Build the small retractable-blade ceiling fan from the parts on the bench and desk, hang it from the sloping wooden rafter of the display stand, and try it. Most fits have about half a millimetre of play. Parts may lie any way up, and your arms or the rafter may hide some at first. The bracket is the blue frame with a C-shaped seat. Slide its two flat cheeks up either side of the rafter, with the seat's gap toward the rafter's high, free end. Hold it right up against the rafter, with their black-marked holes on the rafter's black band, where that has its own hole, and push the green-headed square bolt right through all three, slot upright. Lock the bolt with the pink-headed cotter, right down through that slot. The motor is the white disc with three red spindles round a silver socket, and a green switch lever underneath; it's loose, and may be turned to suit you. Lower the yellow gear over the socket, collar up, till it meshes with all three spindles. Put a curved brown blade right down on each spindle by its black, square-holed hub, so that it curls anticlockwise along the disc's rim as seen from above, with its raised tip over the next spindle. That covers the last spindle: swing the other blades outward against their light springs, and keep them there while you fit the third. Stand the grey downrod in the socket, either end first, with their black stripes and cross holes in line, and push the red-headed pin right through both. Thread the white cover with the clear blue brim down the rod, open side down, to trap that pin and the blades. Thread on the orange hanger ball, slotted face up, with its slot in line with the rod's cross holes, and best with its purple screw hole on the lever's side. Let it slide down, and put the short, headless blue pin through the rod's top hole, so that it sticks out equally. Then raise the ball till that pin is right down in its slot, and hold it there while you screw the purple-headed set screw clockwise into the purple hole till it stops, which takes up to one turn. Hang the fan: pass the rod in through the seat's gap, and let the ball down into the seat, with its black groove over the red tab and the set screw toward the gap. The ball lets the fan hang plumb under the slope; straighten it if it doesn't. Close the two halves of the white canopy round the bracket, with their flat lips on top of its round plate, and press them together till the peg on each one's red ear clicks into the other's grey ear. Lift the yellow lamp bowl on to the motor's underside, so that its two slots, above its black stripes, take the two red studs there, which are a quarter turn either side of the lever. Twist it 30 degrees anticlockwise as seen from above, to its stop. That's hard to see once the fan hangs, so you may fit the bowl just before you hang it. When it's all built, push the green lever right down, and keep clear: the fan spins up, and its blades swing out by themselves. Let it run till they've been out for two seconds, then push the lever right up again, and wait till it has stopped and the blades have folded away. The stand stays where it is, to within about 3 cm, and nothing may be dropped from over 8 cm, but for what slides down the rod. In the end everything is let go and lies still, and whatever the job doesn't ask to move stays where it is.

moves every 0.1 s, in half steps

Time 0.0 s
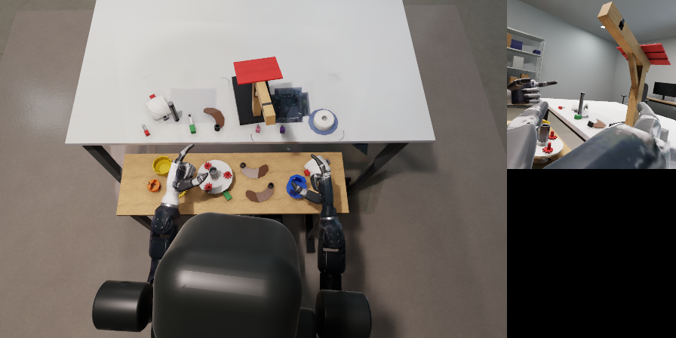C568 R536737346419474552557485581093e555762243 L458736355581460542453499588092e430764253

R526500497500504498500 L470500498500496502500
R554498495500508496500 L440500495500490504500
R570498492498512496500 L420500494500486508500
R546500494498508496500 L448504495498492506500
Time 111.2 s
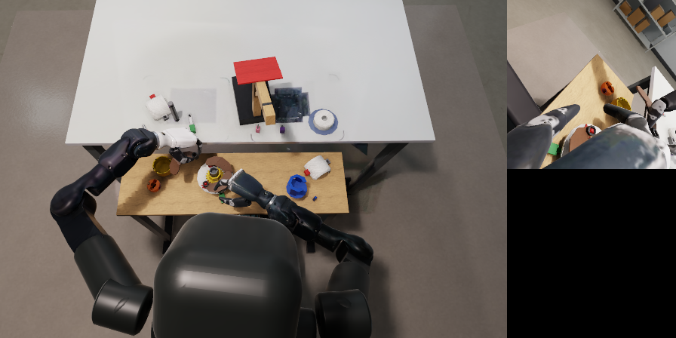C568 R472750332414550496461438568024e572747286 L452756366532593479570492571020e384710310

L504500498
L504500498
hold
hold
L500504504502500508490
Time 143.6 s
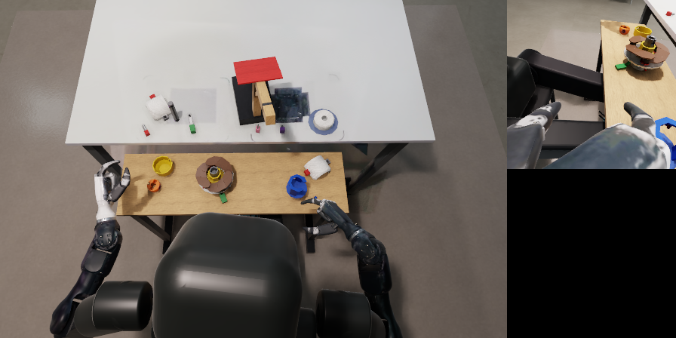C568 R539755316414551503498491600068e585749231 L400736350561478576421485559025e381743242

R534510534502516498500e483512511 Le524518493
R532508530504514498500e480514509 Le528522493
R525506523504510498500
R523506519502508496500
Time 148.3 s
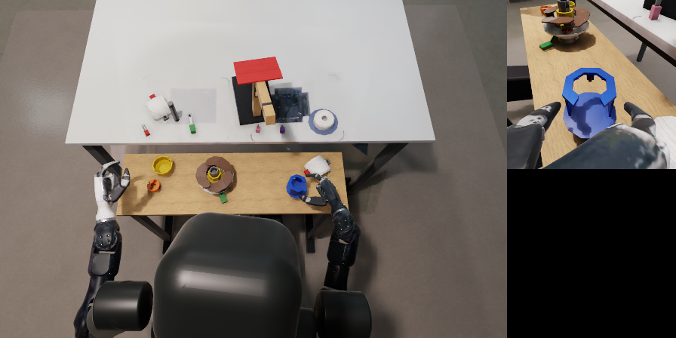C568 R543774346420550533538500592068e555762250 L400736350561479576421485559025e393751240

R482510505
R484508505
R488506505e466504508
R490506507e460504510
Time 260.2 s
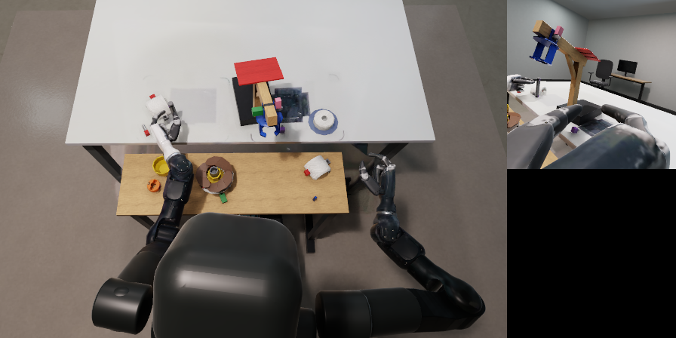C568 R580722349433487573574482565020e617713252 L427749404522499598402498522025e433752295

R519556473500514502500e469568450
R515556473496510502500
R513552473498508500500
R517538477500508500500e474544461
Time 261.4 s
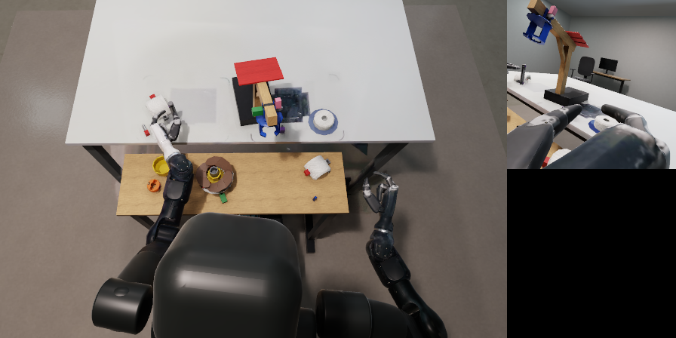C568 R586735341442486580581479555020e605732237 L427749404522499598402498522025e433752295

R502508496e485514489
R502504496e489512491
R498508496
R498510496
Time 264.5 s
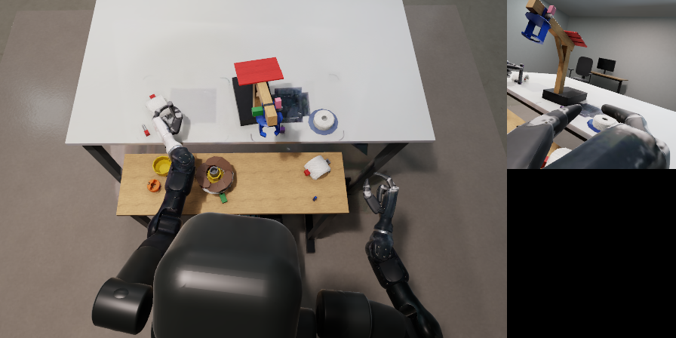C568 R587736341443486581582479554020e604734235 L428749410522500598402498522016e435747301

L500498500502500500489
hold
hold
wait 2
L500480500
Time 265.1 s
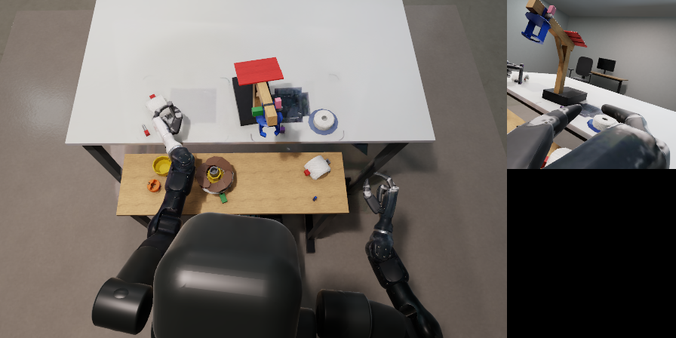C568 R587736341443486581582479554020e604734235 L428749410522500598402498522016e434748301

L500458500
L506436492500514500490
L509424483500528500490
L510428469502534502490
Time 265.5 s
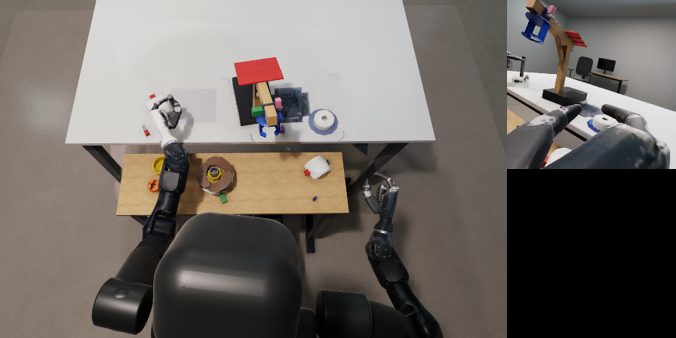C568 R587736341443486581582479554021e604734235 L432737409535498594406502535016e428747300

L510446461502536504490
L502454458503536516490
L494454456503534514490
L506462456503536510490e393456486
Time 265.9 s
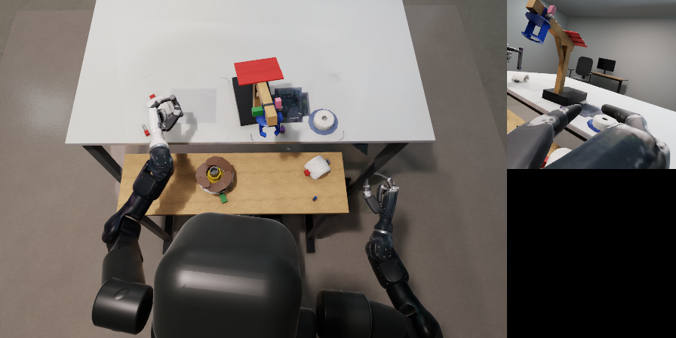C568 R587736341443486581582479554021e604734235 L437727401558498581419500558016e403741299

L516470453500538508490
L518476453500536506490
L520482453500536504490
L524490453500536502490e429448488
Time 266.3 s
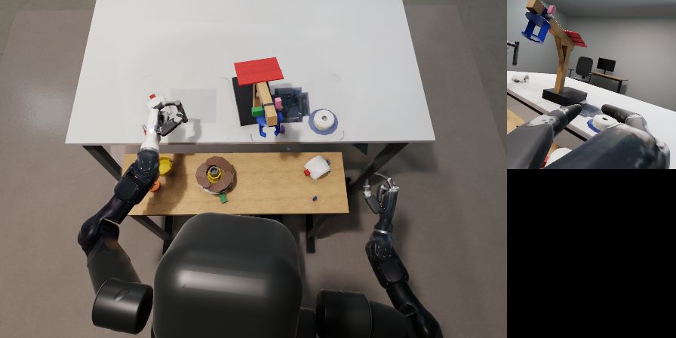C568 R587736341443486581582479554021e604734235 L443723393578498563437499578016e391735296

L524492453500536502490e429440492
L520494453500538508490
L520486457502538506490
L524494457500536504490
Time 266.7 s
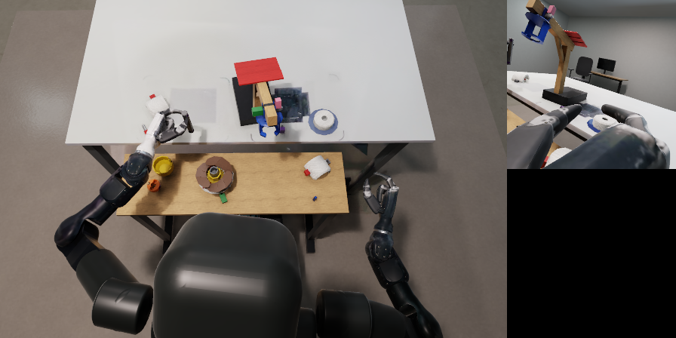C568 R587736341443486581582479554021e604734235 L449722383592500540460498592016e381726294

L526504455500536502490
L526508457500536502490e478468501
L526514459500536502490e484472505
L524518461500536504490
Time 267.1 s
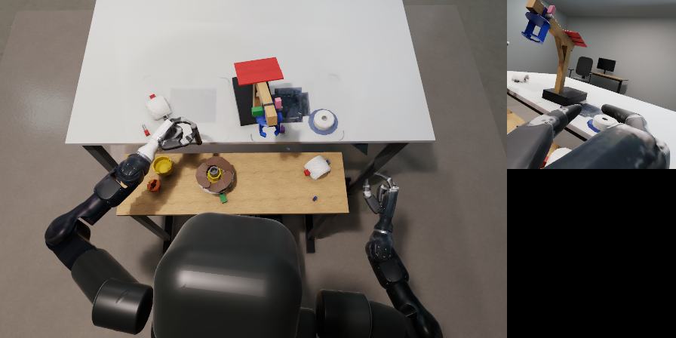C568 R587736341443486581582479554021e604734235 L456723373599500513487498599016e378722294

L526518461500536502490
L528526460500538500490
L528532462500538500490
L528540466498536502490
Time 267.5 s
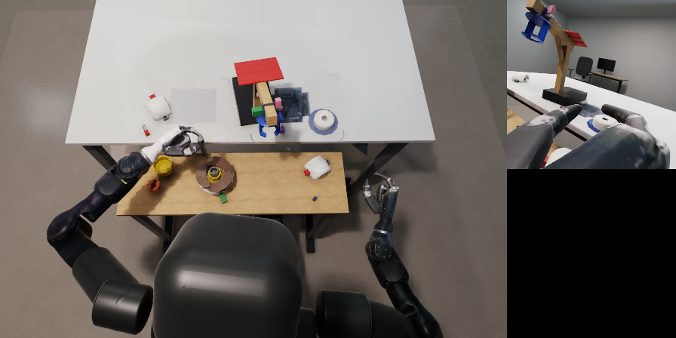C568 R587736341443486581582479554021e604734235 L461728365599500486514498599016e379722296

L528544466498536500490
L519528481500522500490
L516530491500516500490
L513532489500518500490e534530508
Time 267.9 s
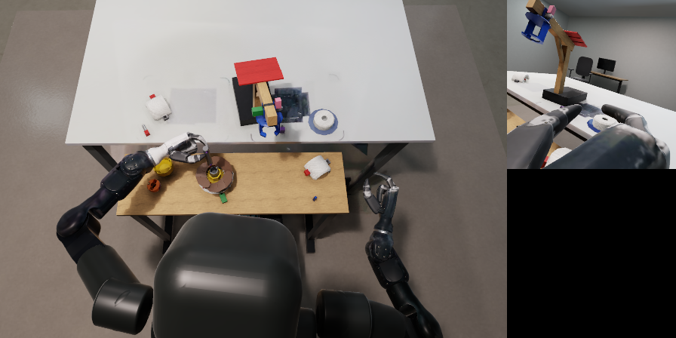C568 R587736341443486581582479554021e604734235 L464735360595501470530498595016e384725299

L514534491500518500490e538534508
L514526493498514496490
L510524493498510498490
L506520496
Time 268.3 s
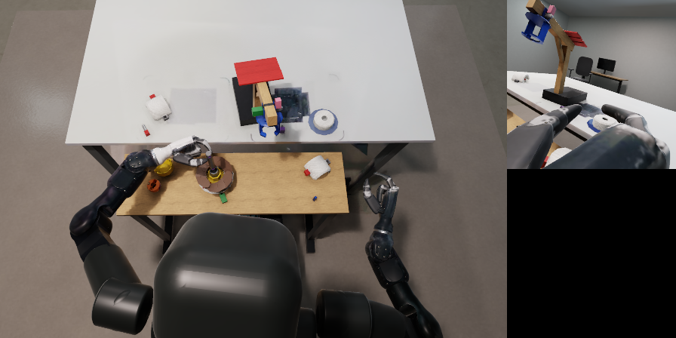C568 R587736341443486581582479554021e604734235 L466739359592500462538497592016e389729301

L502518498
L502518498e520526491
L502520496e521530489
L504518498
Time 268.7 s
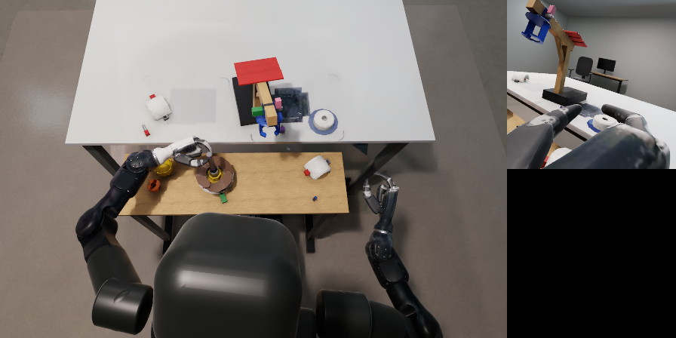C568 R587736341443486581582479554021e604734235 L466741359592501461539496592016e392732300

L502522496
L502512496
L502506498
L500504498
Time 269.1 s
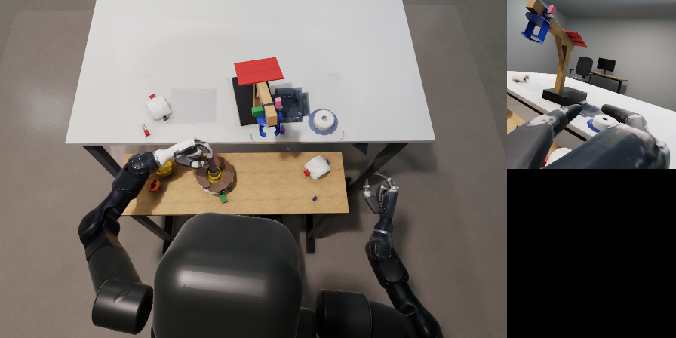C568 R587736341443486581582479554021e604734235 L466743359592500461539497592016e393733300

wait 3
L500506498500502500490
L500510498
L500510500
L500510500500502502490
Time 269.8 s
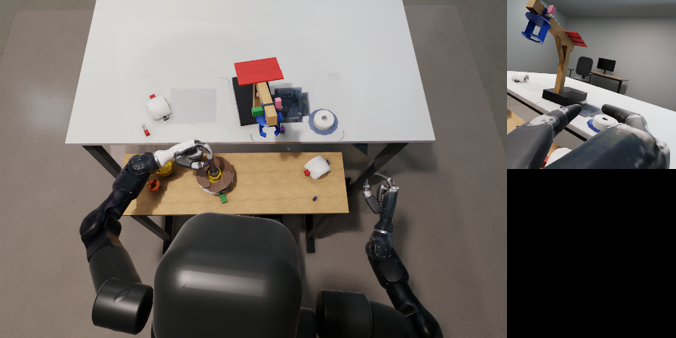C568 R587736341443486581582479554021e604734235 L466745359592500460540497592016e394734300

L500510500e518518495
L502508502e520522493
L504504502
L504510498
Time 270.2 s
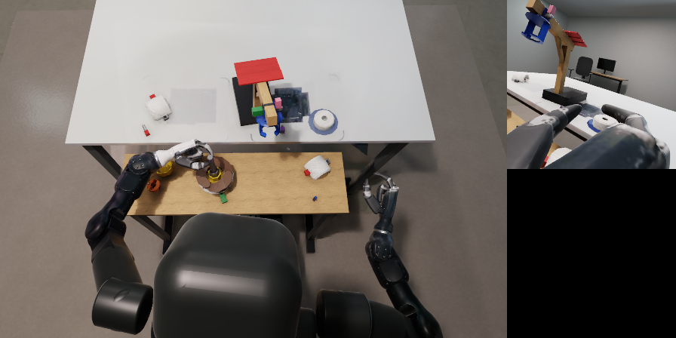C568 R587736341443486581582479554021e604734235 L466746359591501459541497591016e396736299

L500508500
L500508500
L500510498e516516493
L500510498e518518491
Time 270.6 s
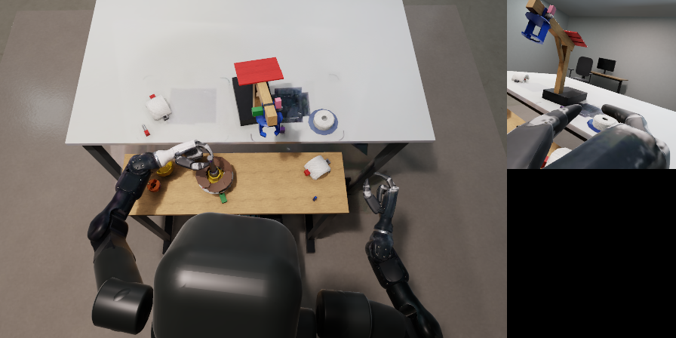C568 R587736341443486581582479554021e604734235 L466747359591502459541496591016e397737299

L502508500
L502508498
L500504498
L500504498
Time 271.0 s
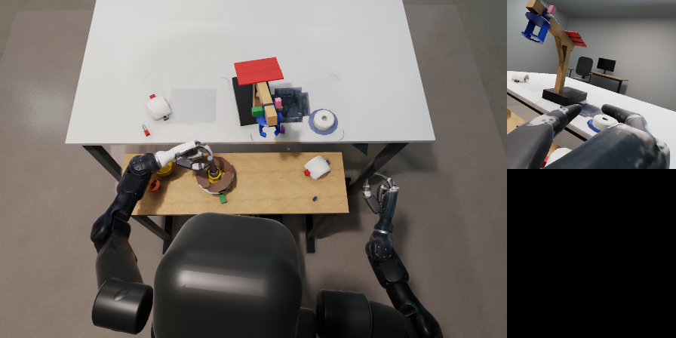C568 R587736341443486581582479554021e604734235 L466747359591501460540497591016e399739298

L500504500
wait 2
L500506498
L500512498
L502516500
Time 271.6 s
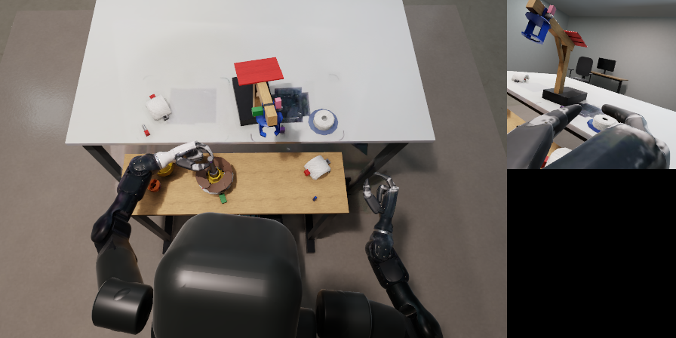C568 R587736341443486581582479554021e604734235 L466749359592501460540498591016e399739298

L502514500
L500512500e520514497
L500512500e520516495
L502510500
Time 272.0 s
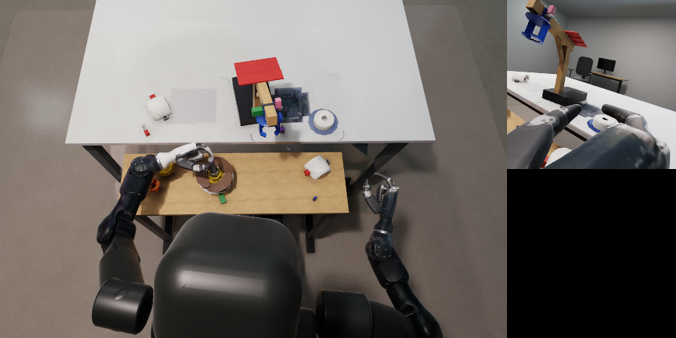C568 R587736341443486581582479554021e604734235 L466751359591501459541497591016e402741298

L500508500
hold
hold
hold
L500500500502490500490
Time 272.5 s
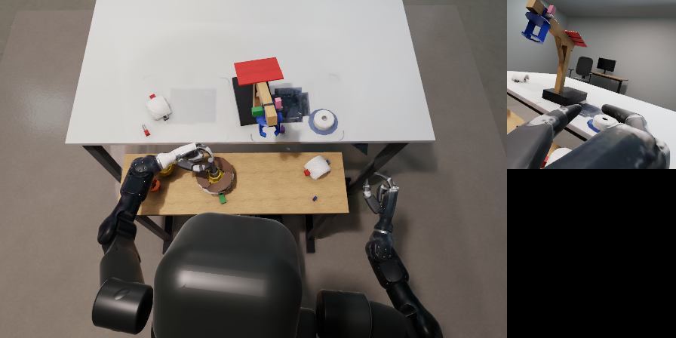C568 R587736341443486581582479554021e604734235 L466751359592501461539497592017e402742297

L500500500500480500490
L498504496498474500490
L498504494498474500490
L496504494498478500490
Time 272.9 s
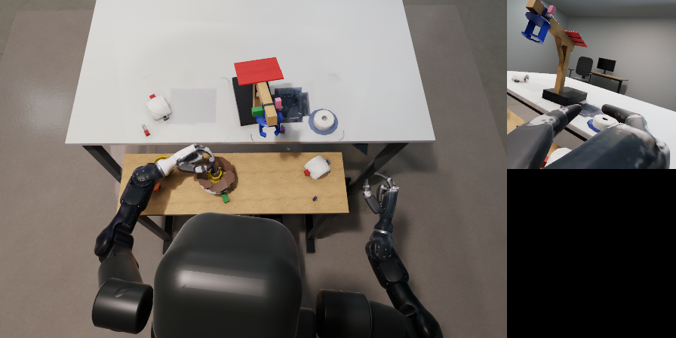C568 R587736341443486581582479554021e604734235 L467751360597501475525497597017e400746289

L496504494498482500490
L496504496500482500490e506522462
L496504496500482500490e508522462
L498500498498480498490
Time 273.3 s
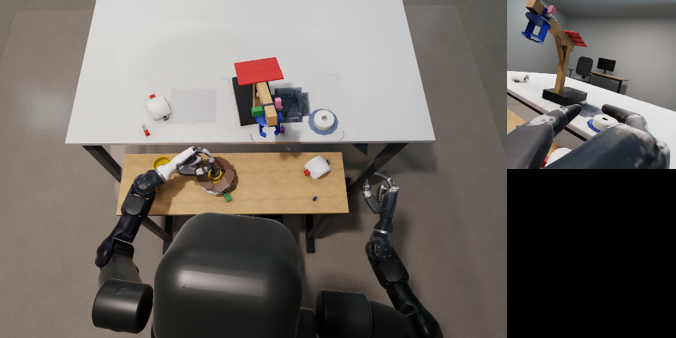C568 R587736341443486581582479554021e604734235 L467751359599501487513497599017e400749283

L498502498498482500490
L498502496498482500490
L498502496498482498490
L498504496498482498490
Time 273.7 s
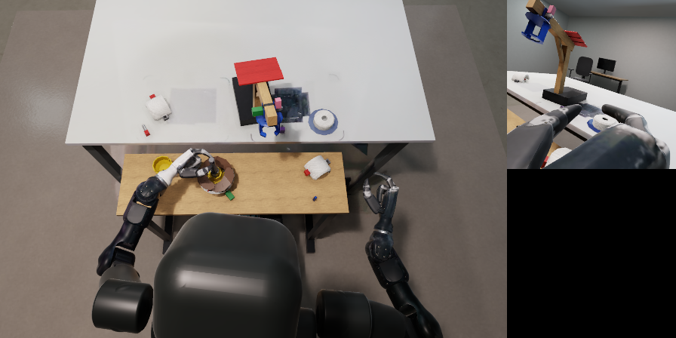C568 R587736341443486581582479554021e604734235 L466751359600501499501497600017e401752277

L498504498500482500490
L498504498500482500490
L498500498498484498490
L498502496498490498490
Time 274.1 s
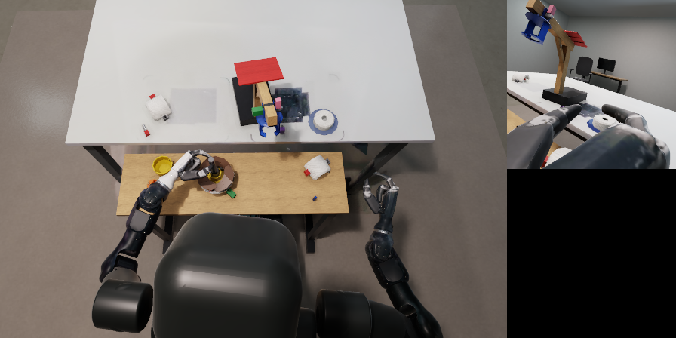C568 R587736341443486581582479554021e604734235 L466751360599501510490497599017e403754273

L500502496
hold
hold
hold
hold
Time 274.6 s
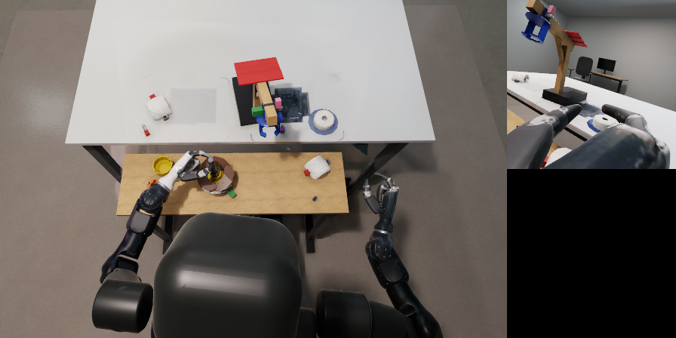C568 R587736341443486581582479554021e604734235 L466751359599500511489497599017e403755272

L498502500498500500519
L500502500500500500519
L500502500500500500513
hold
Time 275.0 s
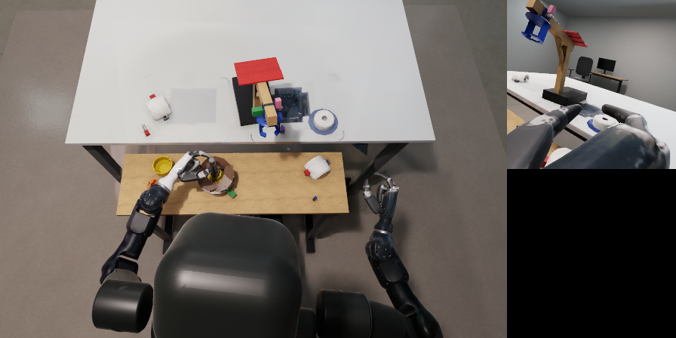C568 R587736341443486581582479554021e604734235 L465752359599501512488498599023e403755272

L500496502
L500496502
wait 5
L480500497
L458498494
L434500496505500512500
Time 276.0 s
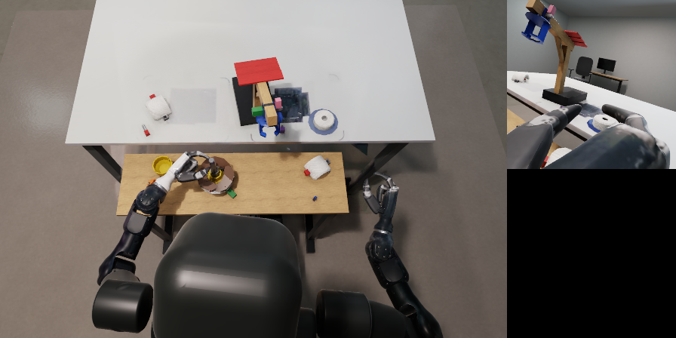C568 R587736341443486581582479554021e604734235 L462751358600501510490497599023e400753271

L418504496509500522500
L434502498507500520500
L438502499509502524500
L438500497514504531500
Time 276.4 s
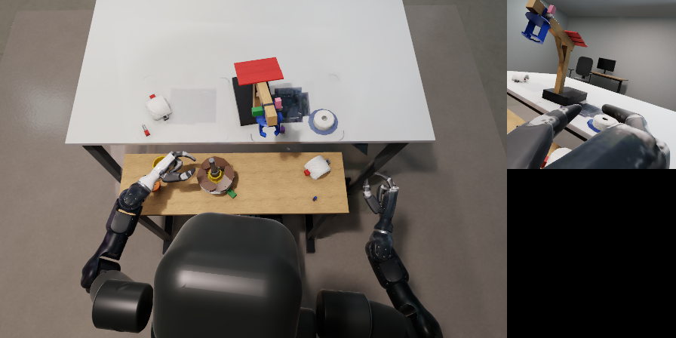C568 R587736341443486581582479554021e604734235 L451751357599514508493489599024e391748270

L438496501516504535500
L442492505518506537500
L452492505518506537500
L458488508520506535500
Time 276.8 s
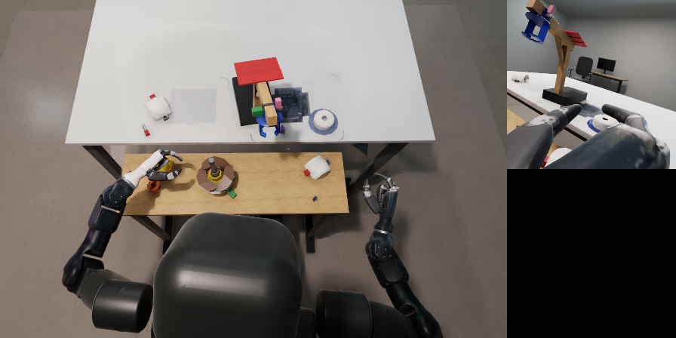C568 R587736341443486581582479554021e604734235 L440752358592537508500477597024e382741271

L464488506520508535500
L468490506518508535500
L472488507518506535500
L474488507518506535500
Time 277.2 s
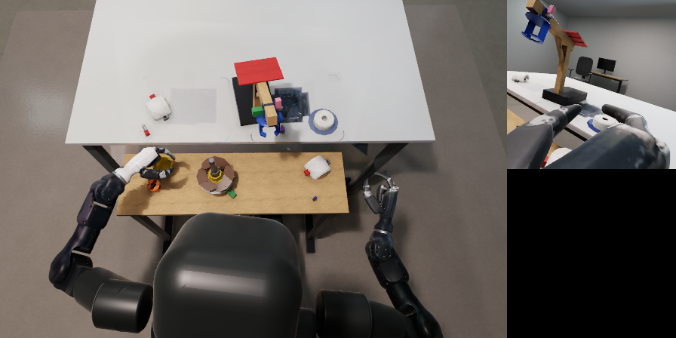C568 R587736341443486581582479554021e604734235 L434751359581558510512468594024e377735273

L476488507518508533500
L476488509518508533500
L479490511518508535500
L483488511520508535500
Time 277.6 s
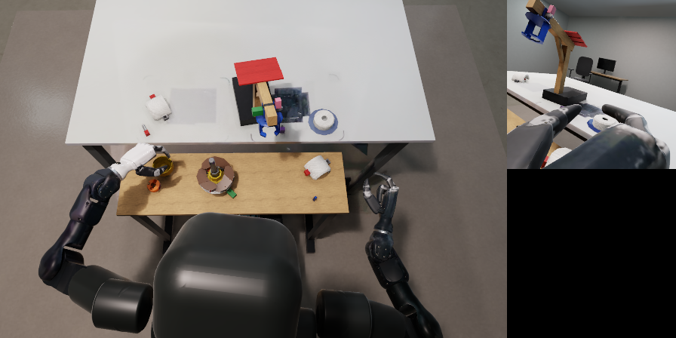C568 R587736341443486581582479554021e604734235 L430751360566574514525462589024e373730275

L484488509520508535500
L485488511518508533500
L485490513518508533500
L487490513518508533500
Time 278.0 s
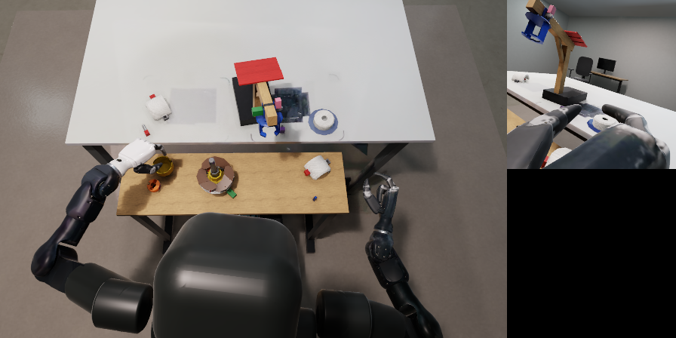C568 R587736341443486581582479554021e604734235 L426751362547586520539459583024e371726277

L489492513518508533500
L489492513518508533500
L489494515518508533500
L489494515520508533500
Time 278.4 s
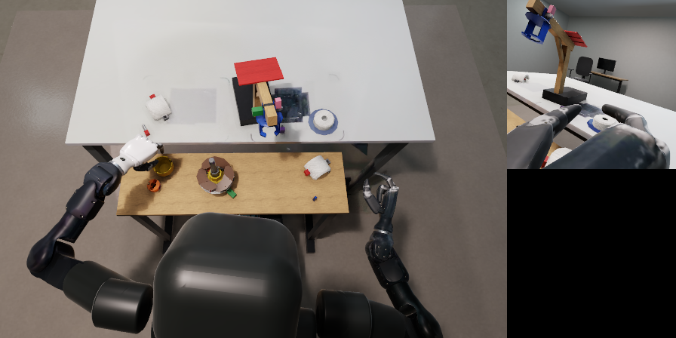C568 R587736341443486581582479554021e604734235 L423751365526592529552461576024e370723279

L491494515518508533500
L493494514518508533500e493478516
L493496518518508533500e495478518
L489496521520508533500
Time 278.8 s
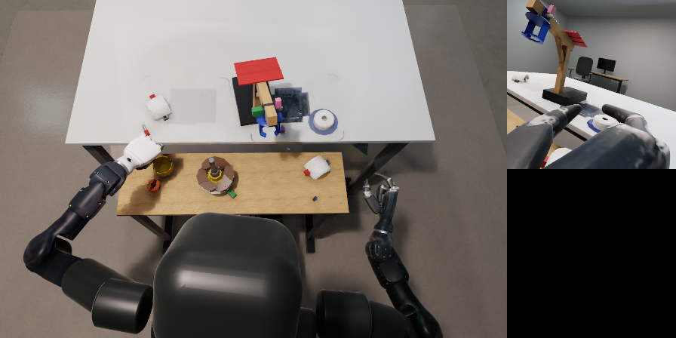C568 R587736341443486581582479554021e604734235 L420752367505592539565468568024e369720282

L489494525520508531500
L493498522518508531500
L493500524518508531500
L495504524518508531500
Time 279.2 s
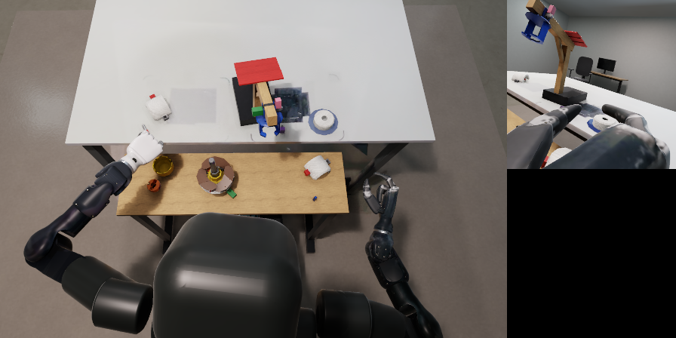C568 R587736341443486581582479554021e604734235 L417753372485585551575476562024e370719284

L495508526518508531500
L495512528516510531500
L492516534516508531500e511496523
L488518539518508531500
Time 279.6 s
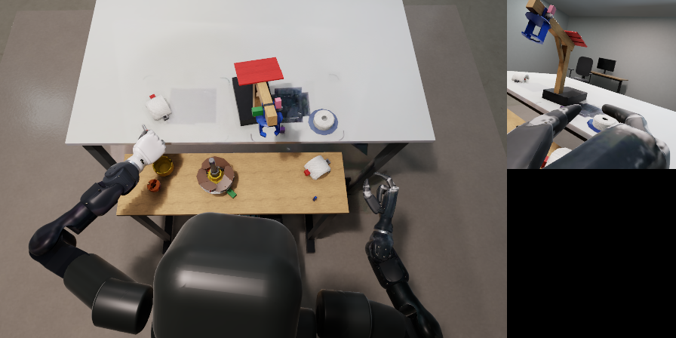C568 R587736341443486581582479554022e604734235 L414756377469573561583489555024e372719287

L484522547518508529500
L482524547515506523500
L488520537511504517500
L493516528507502510500
